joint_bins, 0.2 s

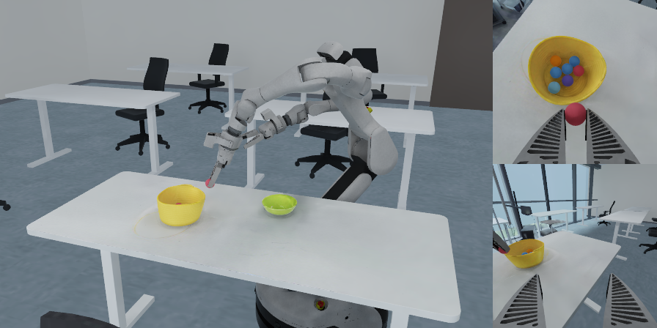R joints -128 4 7 -163 4 -17 6, 339 -261 217, 93 -1 -37, -2 -100 -1, 119. L joints -61 32 128 -100 -146 26 33, 578 41 159, 34 -21 -92, -34 -94 9, 37. Camera 1019 1689 859, -32 -88 -34, -94 34 0

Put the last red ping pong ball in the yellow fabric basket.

128 128 128 128 128 128 128 253 135 119 126 140 132 119 129 72
